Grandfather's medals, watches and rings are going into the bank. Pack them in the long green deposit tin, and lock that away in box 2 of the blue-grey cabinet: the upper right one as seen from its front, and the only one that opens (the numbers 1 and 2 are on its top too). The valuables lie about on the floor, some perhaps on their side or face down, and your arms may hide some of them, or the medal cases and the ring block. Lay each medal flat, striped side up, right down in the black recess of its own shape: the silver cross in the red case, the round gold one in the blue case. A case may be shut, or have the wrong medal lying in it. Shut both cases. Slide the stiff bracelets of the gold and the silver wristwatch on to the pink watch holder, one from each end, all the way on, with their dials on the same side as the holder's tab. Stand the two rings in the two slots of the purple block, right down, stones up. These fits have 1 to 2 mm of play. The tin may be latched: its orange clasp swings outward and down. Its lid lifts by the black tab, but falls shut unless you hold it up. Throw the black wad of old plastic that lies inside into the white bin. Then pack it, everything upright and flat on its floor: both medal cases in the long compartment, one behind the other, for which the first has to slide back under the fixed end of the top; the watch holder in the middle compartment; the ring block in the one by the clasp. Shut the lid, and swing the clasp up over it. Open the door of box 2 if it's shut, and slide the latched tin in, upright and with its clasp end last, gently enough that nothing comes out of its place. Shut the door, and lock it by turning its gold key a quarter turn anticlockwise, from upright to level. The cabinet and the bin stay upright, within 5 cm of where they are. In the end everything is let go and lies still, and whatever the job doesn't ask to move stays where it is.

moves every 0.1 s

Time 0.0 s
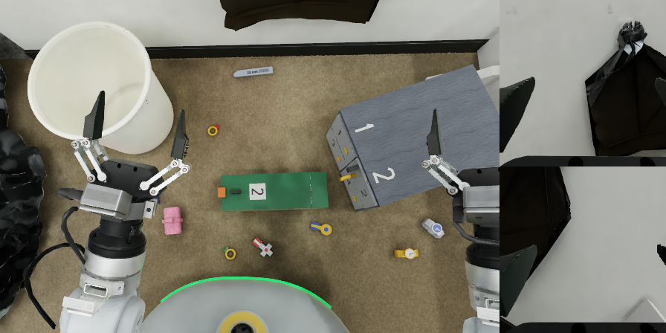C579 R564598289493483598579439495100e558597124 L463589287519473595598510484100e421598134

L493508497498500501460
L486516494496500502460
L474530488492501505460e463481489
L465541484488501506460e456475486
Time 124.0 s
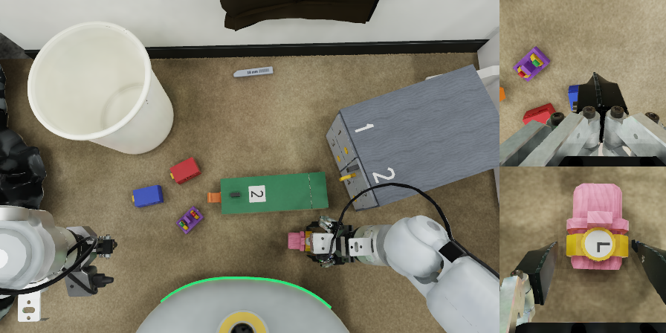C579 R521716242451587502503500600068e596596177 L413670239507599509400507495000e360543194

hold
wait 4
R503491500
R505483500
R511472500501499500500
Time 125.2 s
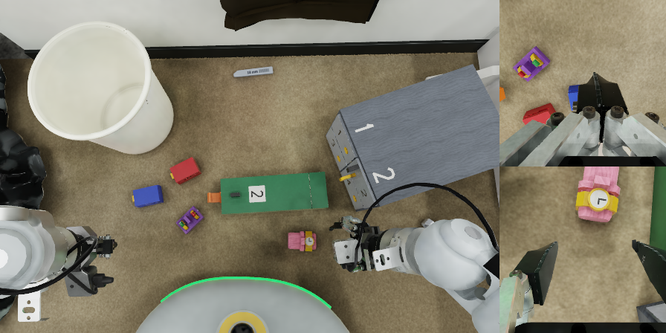C579 R537700242464593504488491599068e610584174 L413670239507599509400507495000e360543194

R559486494509483484500
R563491500508484484500
R562493503506485485500
R563496508505486484500
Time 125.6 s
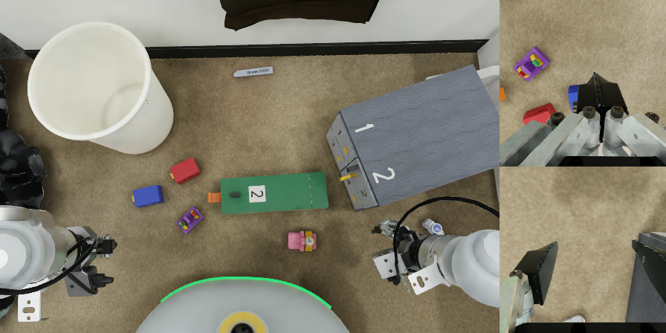C579 R559696242483598508466487593068e619574174 L413670239507599509400507495000e360543194

R563497510505486483500
R560499511505486483500
R558502511504486483500
R548506509503488485500
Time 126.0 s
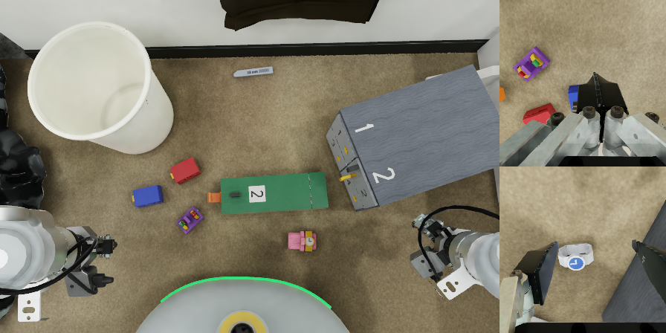C579 R586695247508599514442493581068e622568175 L413670239507599509400507495000e360543194

R541509507503490487500e499502499
R528510504502492490500e497505498
R517511500501495493500
R506506499500497497500
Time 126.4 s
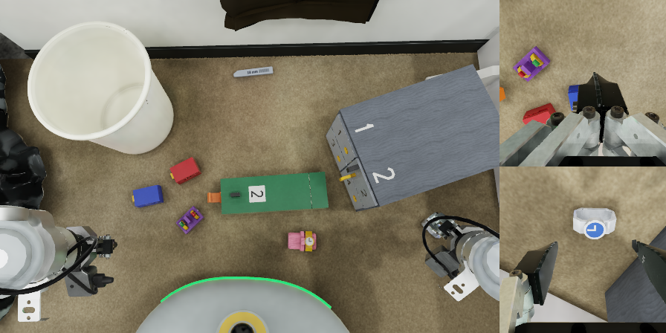C579 R596698250519596519433499575068e622569175 L413670239507599509400507495000e360543194

R502503498
hold
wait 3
R501510501500501500500
R501519503
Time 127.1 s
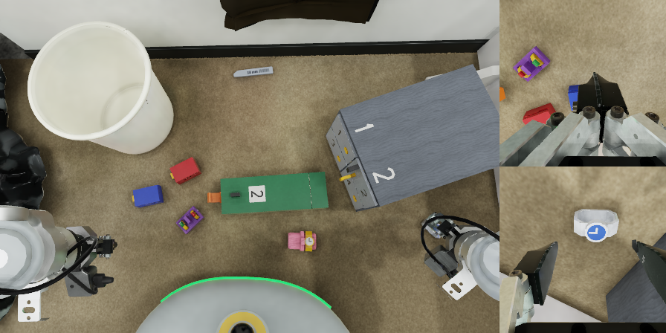C579 R596701250520596519433499574068e620571176 L413670239507599509400507495000e360543194

R502528503500502499500
R503532504
R503526503
R504518501
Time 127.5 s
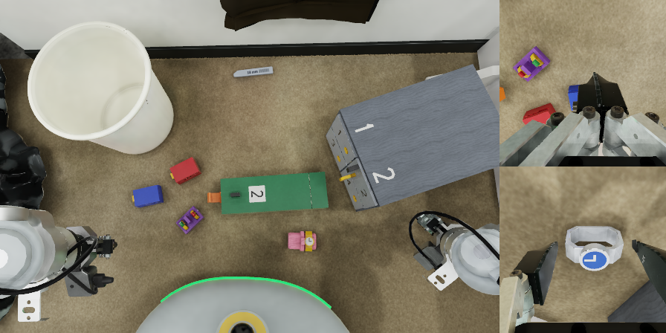C579 R596711251520596519434499575068e616577178 L413670239507599509400507495000e360543194

R504509501
R502503500
hold
hold
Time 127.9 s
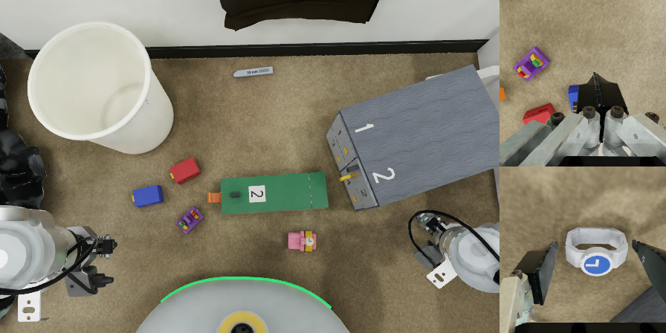C579 R597713251521596518435500576068e615579178 L413670239507599509400507495000e360543194

R500500500500500500468
R500500500500500500468
R500500500500500500478
R500500500500500500490
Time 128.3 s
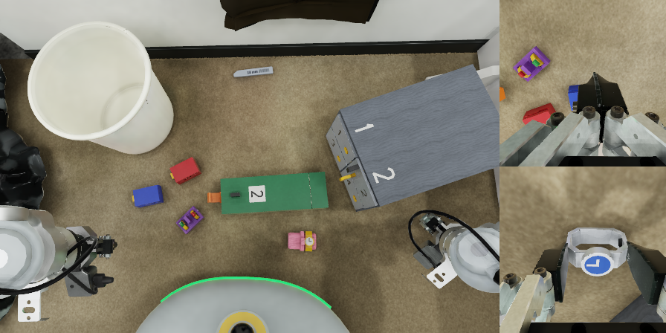C579 R597713251521596518434500576048e615578178 L413670239507599509400507495000e360543194

R500500500500500500490
R500500500500500500490
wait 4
R500490500
R500481500
R495476500501495500490
R490476499501490500490
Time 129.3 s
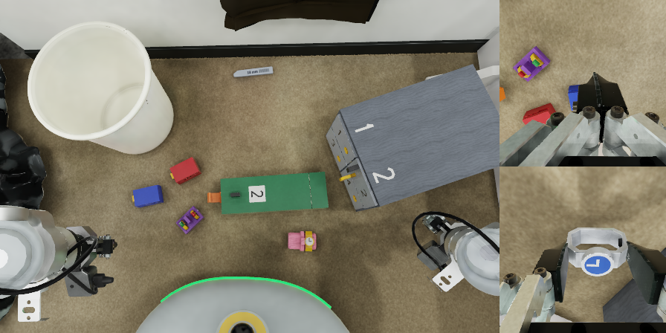C579 R597707252520596520432499574048e617575178 L413670239507599509400507495000e360543194

R473479496501478501490
R461481496502469501490
R447484495502466502490
R441486495502466502490
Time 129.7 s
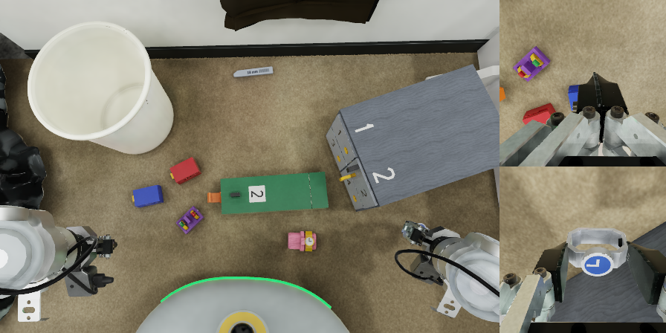C579 R577699252508595529406497535048e621570178 L413670239507599509400507495000e360543194

R436489494502466502490
R434491493502465502490
R431494493502465502490e490512508
R431495494503466502490e487515511
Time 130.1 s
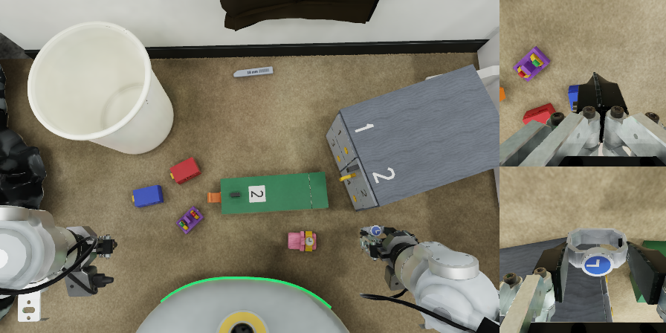C579 R549696251490594533401495483048e618572183 L413670239507599509400507495000e360543194

R431497493502466502490
R432498492502465501490
R435500495503466501490
R438503494502466501490
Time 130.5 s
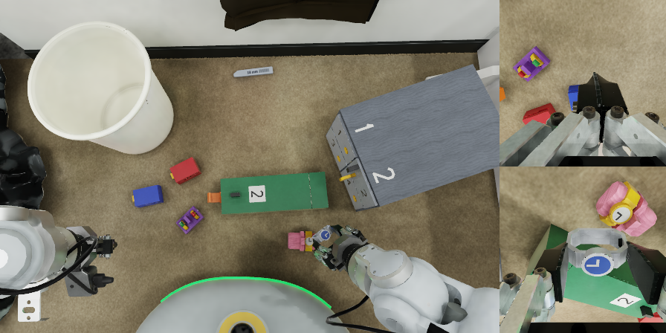C579 R520695247473593526423495437048e611578193 L413670239507599509400507495000e360543194

R445508494502465499490
R450511496502465498490
R462518495501466496490
R472523497501467494490e459493556
